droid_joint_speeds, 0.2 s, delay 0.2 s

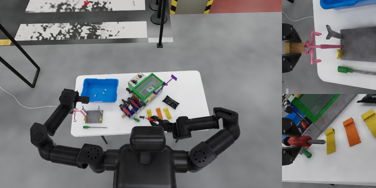R joints -87 -59 121 -143 129 -40 32, 341 -58 141, 52 53 -67, -84 20 -50, 24. L joints -79 82 -88 -98 -23 22 -86, 401 565 189, -2 37 -93, -100 -2 1, 26. Camera -93 15 1377, 47 1 -88, 1 -100 -1

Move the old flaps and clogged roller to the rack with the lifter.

[0.00, 0.00, 0.00, 0.00, 0.00, 0.00, 0.00, 0.90, -0.10, 0.08, 0.06, 0.33, -0.01, -0.58, 0.05, 0.89]
